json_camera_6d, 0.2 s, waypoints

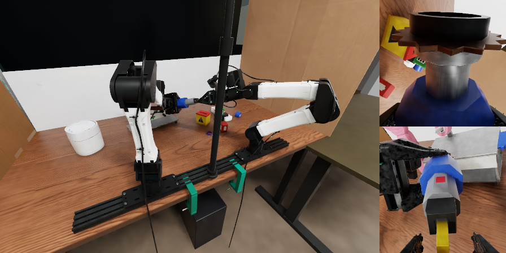R 61 -128 772, -84 11 53, 52 -8 85, 37. L -58 -125 839, 51 -11 85, -12 -99 -6, 54. Camera 528, 0 -86 -51
{"right": {"position": [0.061, -0.128, 0.772], "rotation": [-0.138, -0.990, -0.006, 0.523, -0.078, 0.849], "gripper": 0.037}, "left": {"position": [-0.058, -0.125, 0.839], "rotation": [-0.851, 0.073, 0.519, -0.122, -0.991, -0.060], "gripper": 0.054}}

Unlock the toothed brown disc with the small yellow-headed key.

{"right": {"position": [0.059, -0.135, 0.769], "rotation": [-0.127, -0.992, -0.020, 0.512, -0.083, 0.855], "gripper": 0.036}, "left": {"position": [-0.058, -0.125, 0.839], "rotation": [-0.851, 0.073, 0.521, -0.121, -0.991, -0.059], "gripper": 0.041}}
